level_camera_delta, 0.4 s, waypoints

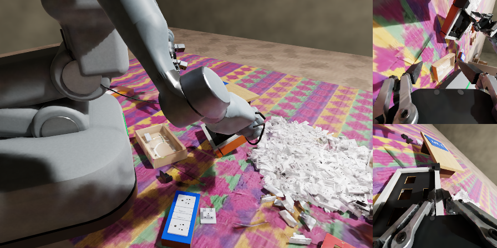R 216 538 941, 9 47 88, 83 -52 20, 15. L -41 493 1176, 24 70 -67, 22 -71 -67, 85. Camera 663, 0 51 86, 100 0 0

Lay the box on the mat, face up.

R512536504492499532485 L500500500500500500501
